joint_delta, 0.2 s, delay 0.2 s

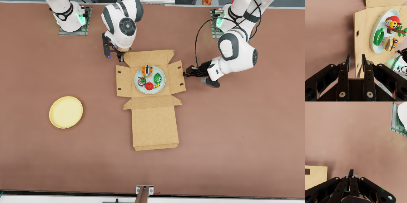R joints 106 31 -53 -128 29 121 110, 258 -185 54, -24 -30 -92, -94 -15 29, 1. L joints -17 16 -7 -139 -72 139 37, 385 212 67, -15 -65 -74, 7 -76 65, 30. Camera 838 29 927, -32 -1 -95, -2 100 0

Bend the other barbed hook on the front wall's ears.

R489519509521517485512499 L500500500500500500500501
